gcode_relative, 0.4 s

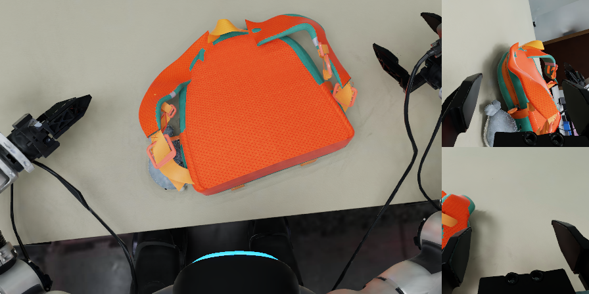R 410 -251 174, 76 51 -40, 56 -83 -1, 82. L 313 225 139, 72 -66 -21, -18 -47 86, 82. Camera 115 10 914, 17 0 -99, 1 -100 0

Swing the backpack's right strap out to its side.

T1 G91 G1 X-2.8 Y-14.4 Z0.5 A0.8 B-1.1 C-2.8 S82.8
T2 G91 G1 X0.1 Y-0.2 Z0.1 A0.0 B0.0 C0.0 S82.5
